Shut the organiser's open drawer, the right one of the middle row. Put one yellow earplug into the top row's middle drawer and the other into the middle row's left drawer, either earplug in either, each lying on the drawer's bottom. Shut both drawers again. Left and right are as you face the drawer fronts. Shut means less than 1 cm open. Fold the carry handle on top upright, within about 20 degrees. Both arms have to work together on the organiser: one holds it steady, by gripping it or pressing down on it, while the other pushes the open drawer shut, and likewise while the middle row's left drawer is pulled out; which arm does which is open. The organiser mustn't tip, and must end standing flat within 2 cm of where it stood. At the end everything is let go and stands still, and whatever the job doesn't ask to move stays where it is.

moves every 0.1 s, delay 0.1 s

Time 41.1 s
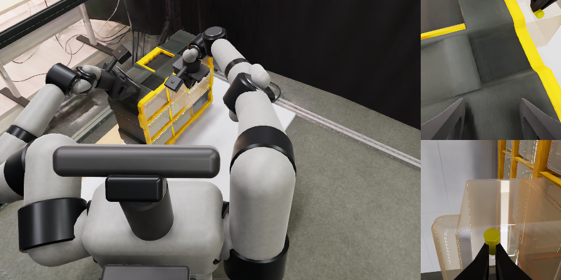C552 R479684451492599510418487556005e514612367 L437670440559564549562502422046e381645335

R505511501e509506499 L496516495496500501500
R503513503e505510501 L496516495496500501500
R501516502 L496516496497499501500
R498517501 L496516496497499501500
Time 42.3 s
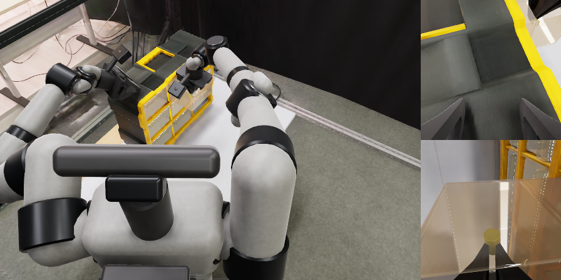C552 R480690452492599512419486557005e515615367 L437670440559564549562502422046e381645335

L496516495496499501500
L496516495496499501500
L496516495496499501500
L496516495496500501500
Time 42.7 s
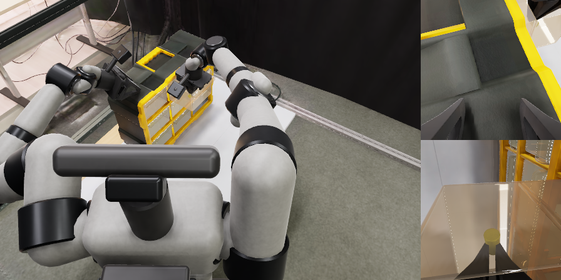C552 R480690452492599512419486557005e515616367 L437670440559564549562502422046e381645335

L496516495496500501500
R500500500500500500511 L496516496497499501500
R500499500500500500511 L496516496497499501500
R500499500501500500507 L496516496496499501500
L496516495496499501500
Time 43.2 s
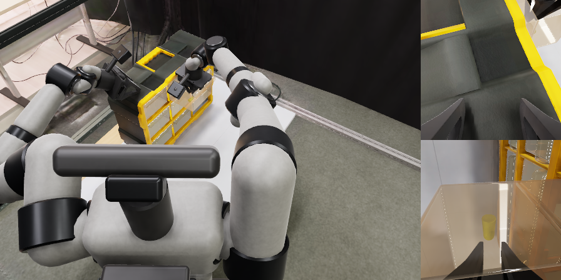C552 R479691452491599512418486556015e515615367 L437670440559564549562502422046e381645335

R503489500 L496516495496499501500
R506478500 L496516495496500501500
R507461501 L496516495496500501500
R507448501 L496516496497499501500
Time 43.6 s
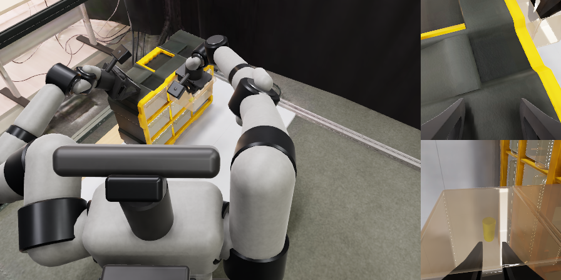C552 R480684451490599511419485557016e519611366 L437670440559564549562502422046e381645335

R515456496505500504500 L496516496497499501500
R522469490509499508500 L496516496496499501500
R537487485515500514500 L496516495496499501500
R546500481519500519500e578489462 L496516495496499501500
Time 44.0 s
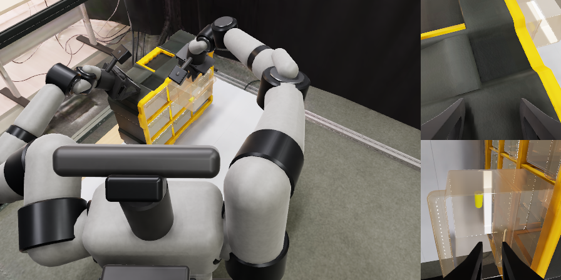C552 R483669448477594526419467549016e535602359 L437670440559564549562502422046e381645335

R543516481520500521500e566504464 L496516495496500501500
R535527485520500521500 L496516495496500501500
R517544488517498520500 L496516496497499501500
R505551491515497519500 L496516496497499501500
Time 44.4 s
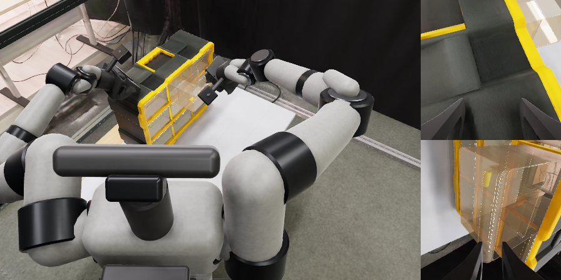C552 R495673444453573549432435533016e554604350 L437670440559564549562502422046e381645335

R494542497510498514500 L496516496496499501500
R491533501505500509500 L496516495496499501500
R479514509503500505500 L496516495496499501500
R473503514 L496516495496500501500
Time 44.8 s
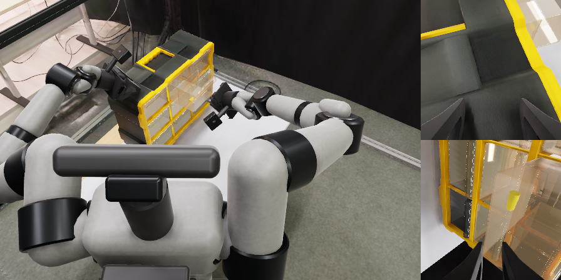C552 R493689444441557557444420522016e555618350 L437670440559564549562502422046e381645335

R471502514 L497506496496500501500
R471503514 L497497498497499501500
R470503514 L499485510497497501500
R469504513 L501472524498495501500
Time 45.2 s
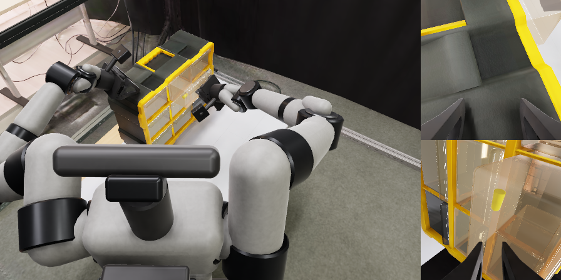C552 R482687453440555559445419520016e546622356 L436670440557568547564499423046e383643339

R470504512 L504475546500491501500
R470504511 L507483561501488502500
R477504507 L509492562500488502500
R482504503 L510491558500489501500
